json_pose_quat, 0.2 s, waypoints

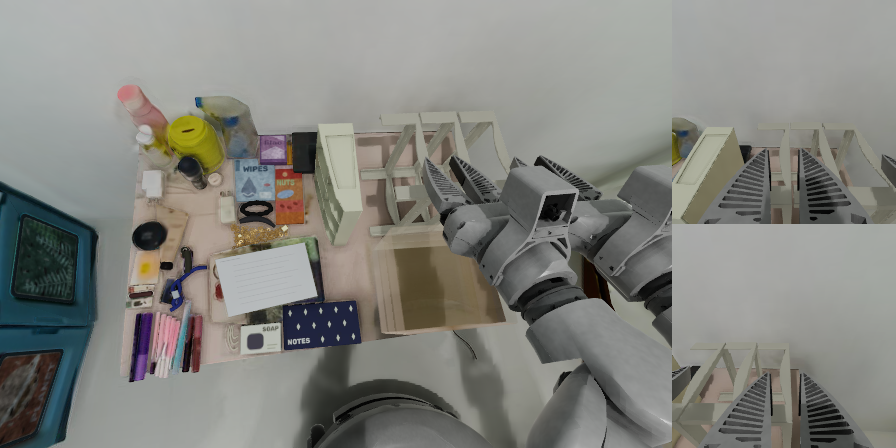R 801 -119 268, 88 4 -48, 5 -100 0, 36. L 799 35 274, 88 7 -48, 7 -100 -1, 37. Base. Camera 572 257 677, 32 -11 -94, -7 -99 10
{"right": {"position": [0.801, -0.119, 0.268], "rotation": [0.013, -0.861, -0.019, -0.509], "gripper": 0.036}, "left": {"position": [0.799, 0.035, 0.274], "rotation": [0.024, -0.859, -0.029, -0.510], "gripper": 0.037}, "base": [0.000, 0.000, 0.000]}

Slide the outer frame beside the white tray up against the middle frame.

{"right": {"position": [0.801, -0.121, 0.272], "rotation": [0.011, -0.859, -0.018, -0.512], "gripper": 0.039}, "left": {"position": [0.796, 0.032, 0.274], "rotation": [0.021, -0.859, -0.027, -0.511], "gripper": 0.038}}
